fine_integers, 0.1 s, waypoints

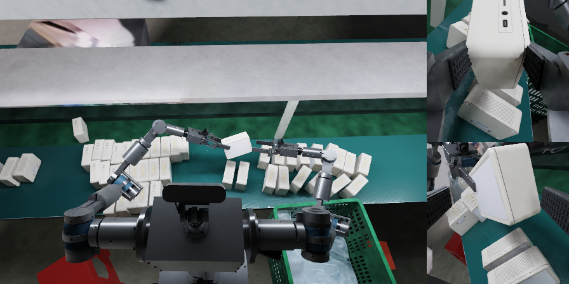R 486 -252 275, 27 94 -22, 76 -34 -55, 92. L 500 -116 256, -4 -93 -38, -88 -15 45, 46. Camera -185 -38 1352, 54 -1 -84, 1 -100 2
48640,-25197,27544,-17696,-6440,-8805,9173,50008,-11646,25575,17190,-10572,6617,4592

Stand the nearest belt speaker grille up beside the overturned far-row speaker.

47491,-24716,26409,-17314,-2995,-8361,9324,49427,-11921,24898,17219,-7322,5466,5
